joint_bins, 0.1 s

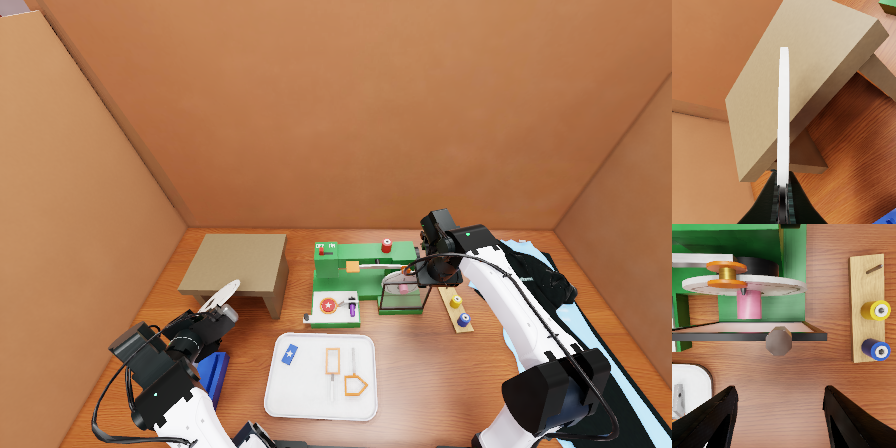R joints 16 100 102 -77 3 13, 359 -162 242, 27 1 -96, 4 -100 0, 49. L joints 52 48 48 -37 40 85, 238 380 282, 89 7 -46, -34 -56 -76, 5. Camera -41 52 863, 70 5 -71, 3 -100 -3

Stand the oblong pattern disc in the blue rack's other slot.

128 128 128 128 128 128 139 127 131 136 116 120 122 0
